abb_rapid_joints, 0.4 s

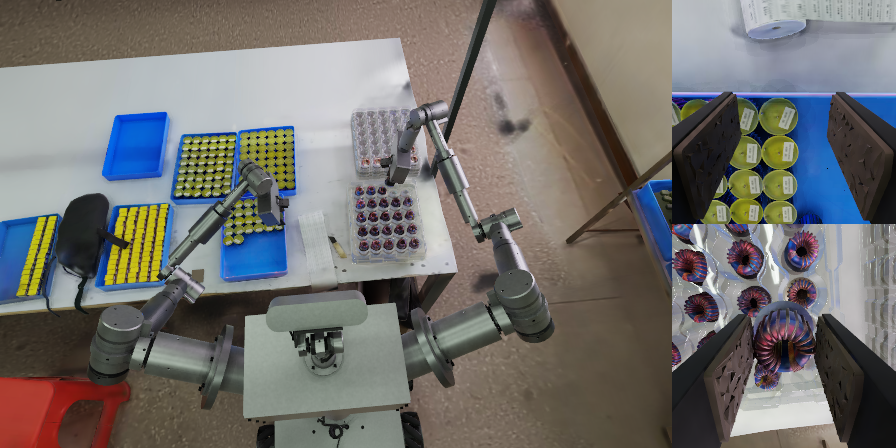R joints 150 -81 -90 -60 41 111 -56, 584 -260 153, 0 15 -99, 98 -18 -3, 30. L joints 37 101 -69 -77 -38 103 34, 501 128 104, 1 -18 -98, -100 -2 0, 44. Camera -180 -25 1315, 46 -2 -89, -9 -100 -2
T_ROB_R: MoveAbsJ [149.6,-80.8,-89.8,-60.2,40.8,111.4,-56.5], vmax, fine, tool0;
T_ROB_R: g_MoveTo 30.3;
T_ROB_L: MoveAbsJ [36.7,101.4,-68.8,-76.8,-38.3,103.0,34.2], vmax, fine, tool0;
T_ROB_L: g_MoveTo 44.3;

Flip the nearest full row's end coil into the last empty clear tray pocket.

T_ROB_R: MoveAbsJ [152.5,-80.6,-97.4,-53.6,36.9,108.2,-65.0], vmax, fine, tool0;
T_ROB_R: g_MoveTo 25.3;
T_ROB_L: MoveAbsJ [35.8,102.3,-63.5,-71.6,-34.7,103.8,33.4], vmax, fine, tool0;
T_ROB_L: g_MoveTo 43.6;
